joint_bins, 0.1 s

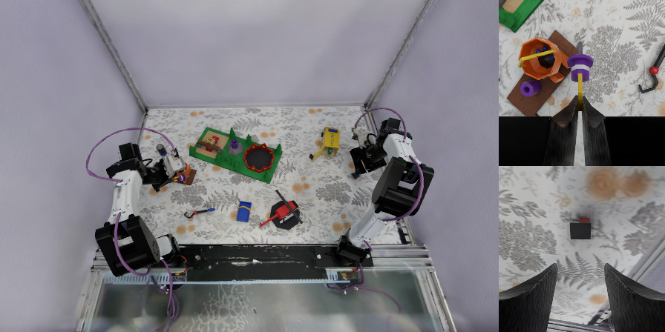R joints -23 104 76 -52 -10 -41, 323 -434 84, 24 9 -97, 34 -94 -1, 56. L joints 20 73 53 -55 38 81, 261 321 139, 43 -49 -76, -87 -45 -20, 4. Camera -170 14 965, 51 2 -86, 0 -100 -2

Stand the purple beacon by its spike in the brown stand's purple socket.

128 128 128 128 128 128 157 126 134 139 119 116 136 0
